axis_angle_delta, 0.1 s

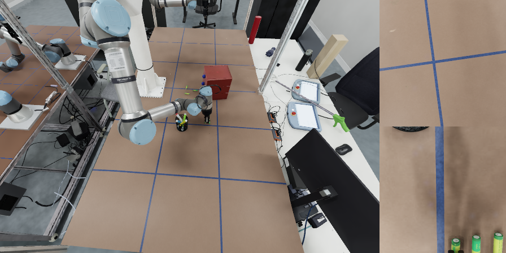R 517 -383 25, 12 0 -99, 2 100 0, 9. L 479 746 289, 12 2 -99, -17 -99 -4, 88. Camera 431 -1133 1009, -4 58 -82, 100 6 0

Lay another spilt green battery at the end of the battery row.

right position: -0.1 0.2 -0.5; rotation: 0.03 0.68 0.73 0.5; gripper: 2.4
